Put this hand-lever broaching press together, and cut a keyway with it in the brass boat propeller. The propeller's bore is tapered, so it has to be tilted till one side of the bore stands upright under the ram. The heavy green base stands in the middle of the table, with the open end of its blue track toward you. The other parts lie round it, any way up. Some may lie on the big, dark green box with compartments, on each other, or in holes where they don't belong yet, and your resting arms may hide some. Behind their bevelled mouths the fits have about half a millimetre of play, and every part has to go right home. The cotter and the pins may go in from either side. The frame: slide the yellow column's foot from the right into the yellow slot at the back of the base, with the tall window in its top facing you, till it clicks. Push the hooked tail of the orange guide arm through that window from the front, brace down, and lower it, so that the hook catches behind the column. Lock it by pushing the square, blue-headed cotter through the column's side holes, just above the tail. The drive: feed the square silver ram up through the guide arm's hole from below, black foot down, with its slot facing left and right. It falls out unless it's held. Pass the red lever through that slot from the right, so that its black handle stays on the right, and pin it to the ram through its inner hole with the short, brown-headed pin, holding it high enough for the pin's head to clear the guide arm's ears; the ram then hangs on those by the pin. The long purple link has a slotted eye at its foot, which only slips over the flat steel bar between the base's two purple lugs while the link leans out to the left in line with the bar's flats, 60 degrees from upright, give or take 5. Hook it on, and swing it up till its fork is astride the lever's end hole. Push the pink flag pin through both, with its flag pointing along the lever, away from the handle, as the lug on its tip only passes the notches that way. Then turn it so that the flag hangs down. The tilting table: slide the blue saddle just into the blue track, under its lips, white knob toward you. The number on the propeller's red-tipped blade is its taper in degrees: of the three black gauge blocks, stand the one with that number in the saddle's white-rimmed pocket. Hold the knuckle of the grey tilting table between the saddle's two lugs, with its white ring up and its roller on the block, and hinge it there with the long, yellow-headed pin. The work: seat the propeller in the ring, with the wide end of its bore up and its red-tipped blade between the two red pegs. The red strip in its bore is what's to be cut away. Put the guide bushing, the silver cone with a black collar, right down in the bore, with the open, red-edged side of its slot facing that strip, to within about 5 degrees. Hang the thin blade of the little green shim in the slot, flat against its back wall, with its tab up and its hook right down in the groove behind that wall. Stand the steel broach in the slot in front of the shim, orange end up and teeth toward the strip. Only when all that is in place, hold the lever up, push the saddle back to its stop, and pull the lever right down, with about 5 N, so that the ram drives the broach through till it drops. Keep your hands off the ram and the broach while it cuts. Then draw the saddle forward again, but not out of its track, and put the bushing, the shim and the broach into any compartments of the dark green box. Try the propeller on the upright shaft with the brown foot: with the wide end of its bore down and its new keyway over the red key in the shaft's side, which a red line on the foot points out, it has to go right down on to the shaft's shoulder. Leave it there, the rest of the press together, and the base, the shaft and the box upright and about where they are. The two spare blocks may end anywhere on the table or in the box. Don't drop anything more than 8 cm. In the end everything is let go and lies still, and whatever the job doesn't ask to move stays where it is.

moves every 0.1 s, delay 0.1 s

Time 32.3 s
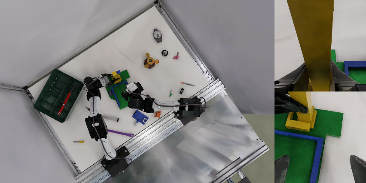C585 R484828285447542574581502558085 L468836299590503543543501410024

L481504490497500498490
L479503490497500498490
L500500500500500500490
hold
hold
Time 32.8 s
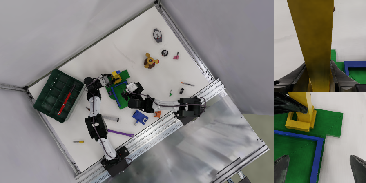C585 R484828285447542574581502558085 L468836299590503543543501410024

L498500500
L499500501499501499490
L501500502499501497490
L501500502499501497490
hold
L502500501
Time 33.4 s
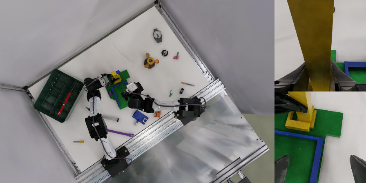C585 R484828285447542574581502558085 L467836299590502543543500410024

L502500502
L502500502
L502500502
L502500502
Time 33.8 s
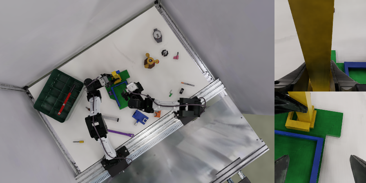C585 R484828285447542574581502558085 L467836299590501543543500410024

L502500502
L501500502
L498501500
L495502499498499500490
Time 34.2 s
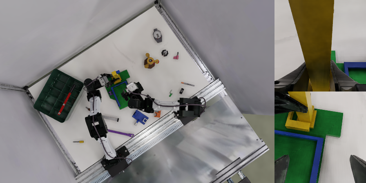C585 R484828285447542574581502558085 L467836299591501542542500409024

L493503498497498500490
L494503498497498500490
L491503497497498500490
L488503496498498500490
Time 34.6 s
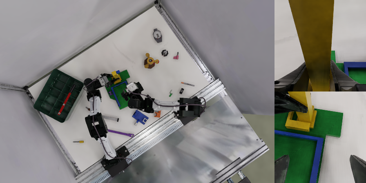C585 R484828285447542574581502558085 L467836299591501542542500409024

L488503496498497500490
L487503495498497500490
L484503494497497500490
L483503492497497500490
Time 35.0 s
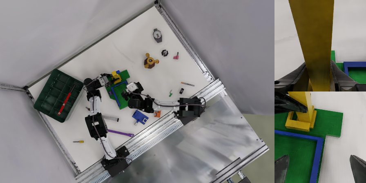C585 R484828285447542574581502558085 L467836299591501541541500409024

L481502491497497500490
L480502490497497500490
L478501489497497500490
L478501490498497500490
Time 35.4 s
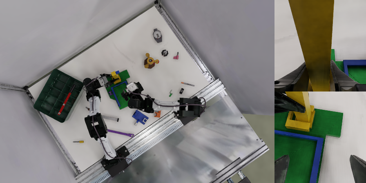C585 R484828285447542574581502558085 L466836298591501541541500409024

L479501490498498500490
L479501491
L479501491
L477501491
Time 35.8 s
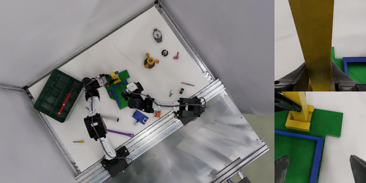C585 R484828285447542574581502558085 L465836298592501540540500408024

L500500500500500500490
hold
hold
L498500500
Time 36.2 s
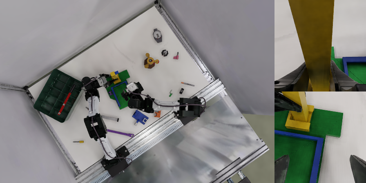C585 R484828285447542574581502558085 L465836298592501540540500408024

L497500500
L498500499
L500500500
L503500500
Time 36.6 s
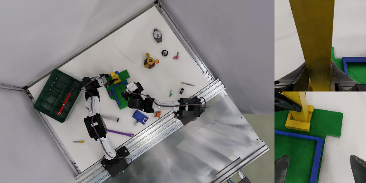C585 R484828285447542574581502558085 L465836298592501540540499408024

L506502500500498501490
L508503500500496502490
L509504501500495503490
L506505501500493504490
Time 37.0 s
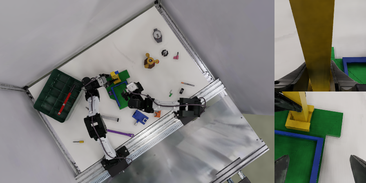C585 R484828285447542574581502558085 L465836298592501540540499408024

L507506502500491504490
L506505501500492504490
L505505501500494503490
L505505501499495503490
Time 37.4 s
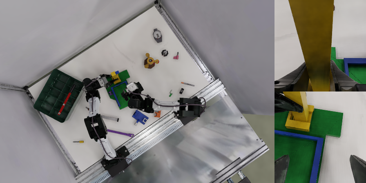C585 R484828285447542574581502558085 L466836298590502543543500410024

L505505501499496503490
L505505501499496503490
L505505501499496502490
L505505501499497502490
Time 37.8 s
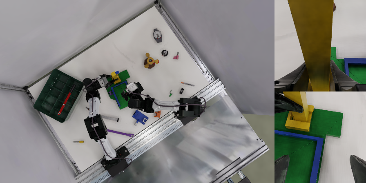C585 R484828285447542574581502558085 L466836298589503545545501411024

L505505501
L502504499
L499504498
L497504497500501500490
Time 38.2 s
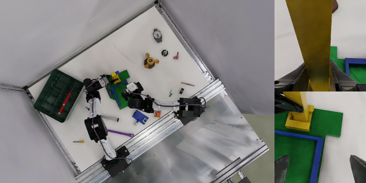C585 R484828285447542574581502558085 L466836298588505547547501412025

L495504496
L492504495
L491504495
L489504494
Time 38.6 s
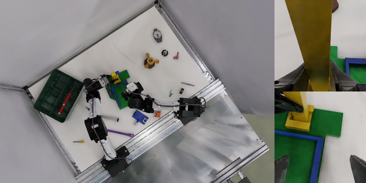C585 R484828285447542574581502558085 L466836298588505547547501412025

L487504493
L485504492
L485504491
L485504491
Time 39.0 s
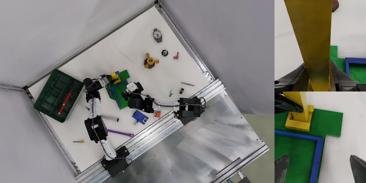C585 R484828285447542574581502558085 L466836298588506548548501412025

L484504491
L500500500500500500490
hold
hold
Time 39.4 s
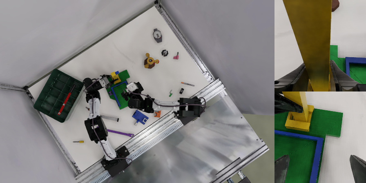C585 R484828285447542574581502558085 L466836298587507548548502412025

L496500499
L496500499500500500530
L496500499500500500530
L496500499500500500528
L498500497
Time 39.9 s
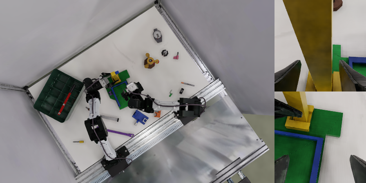C585 R484828285447542574581502558085 L465836299586507550549504413052

L499501496497502497500
L499501496497502497500
L500501496497502498500
L501501496498502498500
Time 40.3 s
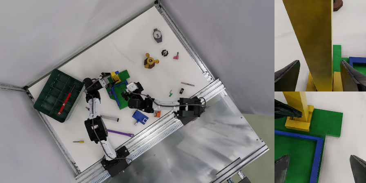C585 R484828285447542574581502558085 L465836299587507550549504413054

L501502497
hold
hold
hold
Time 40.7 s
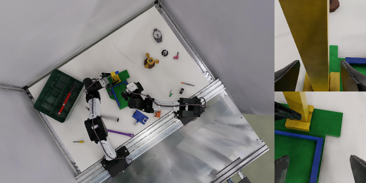C585 R484828285447542574581502558085 L466835298588507548548502412054

hold
L499502501
L499502501
L499501501
L499501501
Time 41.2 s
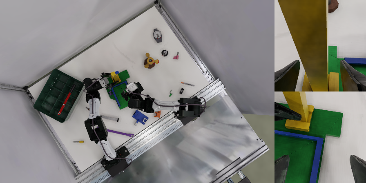C585 R484828285447542574581502558085 L466835298588506548548502412054

L499502501
L499502501
L499502501
L499502501
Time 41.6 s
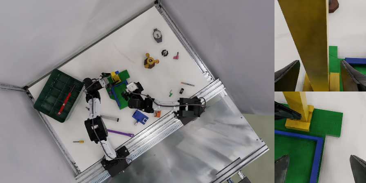C585 R484828285447542574581502558085 L466835298588506548548502412054

L499502501
L500502501
L500502500
L500502501
L500502500
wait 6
L498497502501500500500
L496492503503500501500
L490487499
L484482494
R496504504499493497489 L477482486500500500500
R491508509499486494489 L474479479498501500500
R487510512500480492481 L482476482
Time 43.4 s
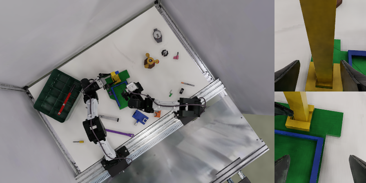C585 R483828286446543573581501559079 L460836297586507550550501413054

R485511512502475491489 L493473487502503500500
R483512507503471491482 L503473492504504500500
R482511505505469491489 L507476494504504500500
R482507505506468493482 L508478494504504500500
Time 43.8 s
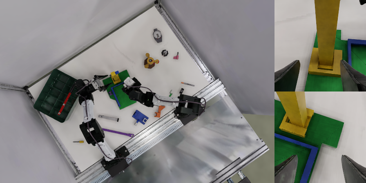C585 R481831292439547563570495571059 L454835294585508551552499414054

R482505505508468495489 L508478495504504500500
R482501505510468497482 L507479496504503500500
R483500505511468498489 L506485497503503500500
R484497504512468500483 L505494498
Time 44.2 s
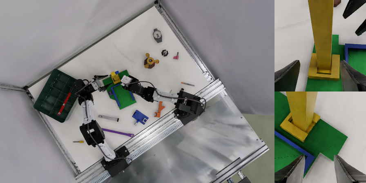C585 R478833296428549549550487586038 L455830293586507550550502413054

R485495504513468501490 L503503499
R487493503515468502483 L500507500
R487492503516469503490 L499506500
R488491502517470505485 L499506500
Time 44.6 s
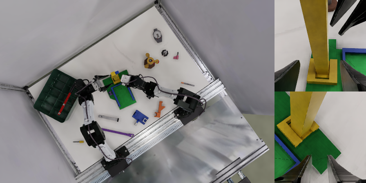C585 R476832300418546535528478593020 L456829293587506548548503412054

R489490502518470506492 L499505501
R489496500517470506487 L499505501
R488501499516470505493 L499505501
R485514495512470504500 L499505501
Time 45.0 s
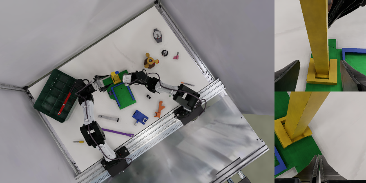C585 R475831304411540522508466594002 L456829293587506548548503412054

R484521493509471503500 L499505501
R482519492506474503500 L499505501
R480509492505478505500 L499504501
R479499493505481507500 L499504501
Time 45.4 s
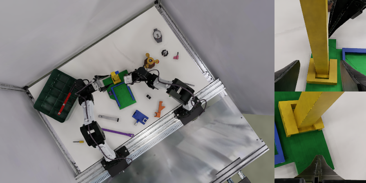C585 R474843304410543505487463592000 L456829293587506548548503412054

R480496493505484507500 L499504501
R483498494504486506500 L499502501
R486497495503489506500
R486495495502491505500
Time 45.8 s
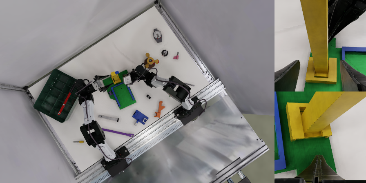C585 R471846303409541495478461590000 L456830293587506548548502412054

R485492494502493505500
R483492493502494505500
R483493492502494505500
R484493491502494504500
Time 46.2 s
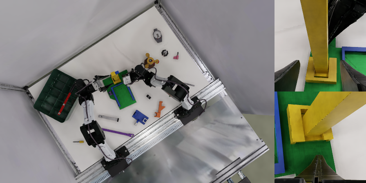C585 R470847303409540493476461589000 L456830293587506548548502412054

R486492491502494504500
R488493491501495504500
R490493492501495503500
R490493492501495503500
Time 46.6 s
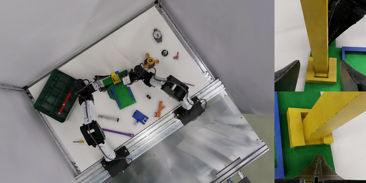C585 R469846302408540493476460588000 L456830293587506548548502412054

R490493492501495503500
R491494493501495503500
R494496494501496503500
R497498497
R499498499
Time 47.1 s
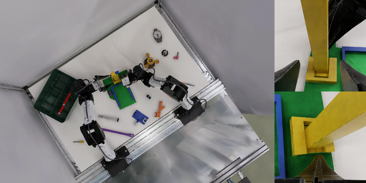C585 R467845301408538490473459587000 L456830293587506548548502412054

hold
hold
hold
hold
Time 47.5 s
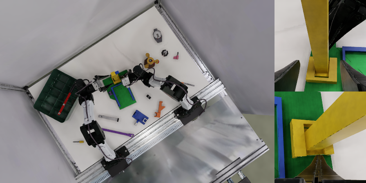C585 R466845300408536489473458587000 L456830293587507548548502412054

hold
R501502500499501499500
R502503500
R500503499499501498500
R498503497
R495503496
R494503496
R493503498
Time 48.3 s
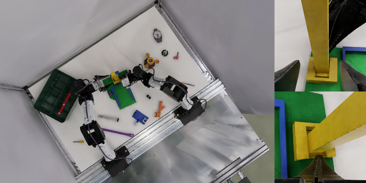C585 R465845299408536488472458586000 L456830293587506548548502412054

R494505500499502498500
R494504500499502498500
R493504499
R491502498
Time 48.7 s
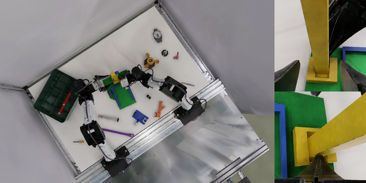C585 R464845298408536488472457586000 L456830293587506548548502412054

R490501497499501499500
R492501497
R500500500500500500500
R500500500
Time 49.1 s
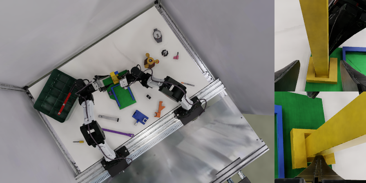C585 R463845299408537489473457586000 L456830293587506548548502412054

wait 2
R502501499 L509489495497497502500
R504501499498500499500 L518478491494494503500
R507502498 L527468486492492505500
R507502498 L527467487493494504500
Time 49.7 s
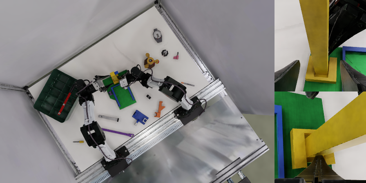C585 R463845299408537489473457586000 L458829292586509551551500414054

R513501501497500499500 L526468483493493505507
R518500503497500499500 L523478477489491505507
R523499506497500498500 L528485468485490505505
R520498504497500498500 L524488473487492504500
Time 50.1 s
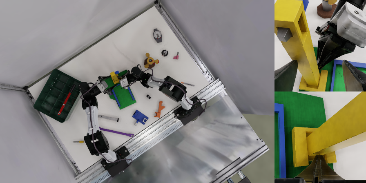C585 R464846299408537488472458586000 L464817289581516557557502418060

R517489506496500500514 L525489469488493504500
R515482506495500502506 L527494463488494505500
R515480505494500502506 L526500455485492506500
R509469505492499505500 L524502456485491506507
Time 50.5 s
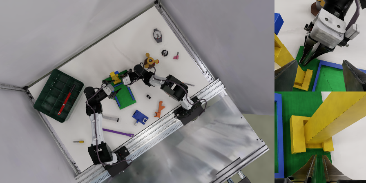C585 R468844301407536487472459587007 L471811281576525560562500422060

R503460506489499507507 L522504461486490507507
R497452507487498509507 L522511463485491506506
R495453508489499509505 L517517470485492505500
R495447507488498510508 L521522472484492505500
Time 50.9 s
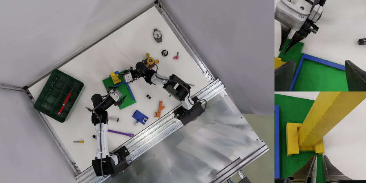C585 R468837303406529483473464589010 L479807271570535563567499426067

R499444506486497510508 L527524472483492505500
R501444506486496510507 L530525472483493505500
R502440505486495510510 L534526473483493504500
R505440503486494509509 L532527477484492504500
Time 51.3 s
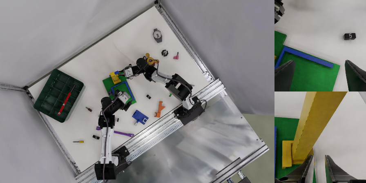C585 R467826305405519477472472592019 L489811265565545561570493429067

R507439502485494508507 L533531478483492505500
R506451501488495506500 L522526483487493504500
R509451500488494505510 L521525482488493504500
R512451500488493504510 L522527481488492505500
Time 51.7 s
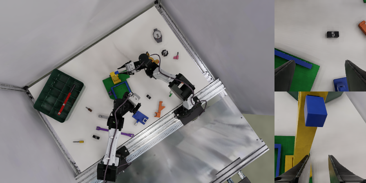C585 R468815307405510470469481593028 L500815260562554557572489432067

R514445499487492504507 L529531477487492506500
R513451500490494504500 L525526480489494505500
R515454498489494502510 L522527478490493505500
R516459496487493499510 L519529477490491506500
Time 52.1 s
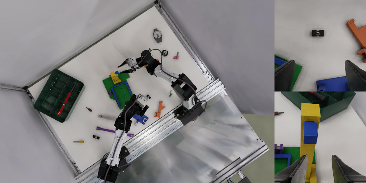C585 R470805307407503463463488592037 L510819255558560554575486435067

R518459495485492498508 L524533473489491507500
R515464497488494498500 L521527477491493506500
R512472498491496498500 L519525477493492507500
R508480499494499499500 L516528475493490508500
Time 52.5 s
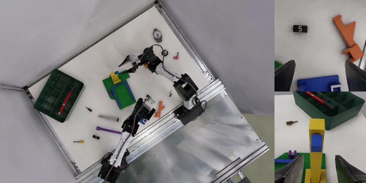C585 R473798306410500455455498590045 L519823248554566553577486438067

R506484501496501499500 L520532470493490509500
R505486502497502499500 L516529474493492508500
R505487503 L513528474495491508500
R505487503 L510528473496489509500
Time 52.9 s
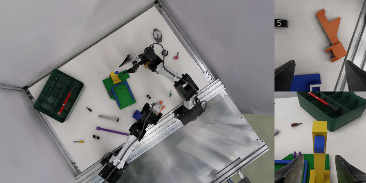C585 R474796305411499454454501589045 L528826241549570552580487441067

R503491502 L514529467497489510500
R501497502 L511526472497492508500
R500502502 L508525472499491508500
R499504502 L505525471501489508500
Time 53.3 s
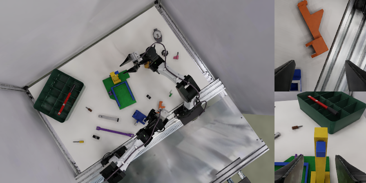C585 R475792306411498455455501589045 L536830232544572553583490445067

R499504501 L508526465502489509500
R499503501 L506522471502491507500
R499502501 L503520473505489505500
R499502501 L500521473509487505500
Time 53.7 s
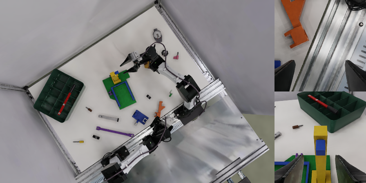C585 R475792306411499455455503589045 L542833222539573556585494448067

R499502501 L498519478509488504500
R499502501 L503516482513488501500
R499502501 L501515494516485498500
R499502501 L495519508520482496500
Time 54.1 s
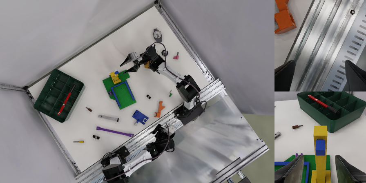C585 R475792306411499455455503589045 L545837213534569563588500452067

R499502501 L493522516522481495500
R499502500 L486517526522480493500
R499502500 L484509530521481491500
R499502500 L483502529520483491500
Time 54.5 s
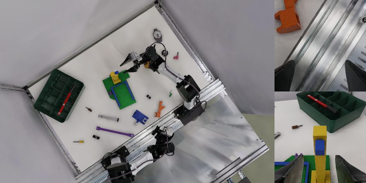C585 R475792306410499456455503590045 L544844215527558577593504464067

R499502500 L486498522515487492500
R499502500 L485498519513488494500
R499502500 L483499515511489496500
L480502513510489498500
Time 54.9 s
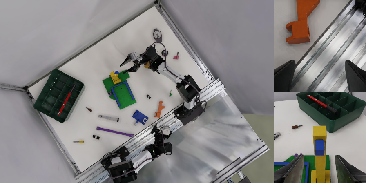C585 R475792306410499456456503590045 L543844220524546586596500473067

L478505512509490499500
L478506511508490499500
L478506510508490499500
L479505510508490500500
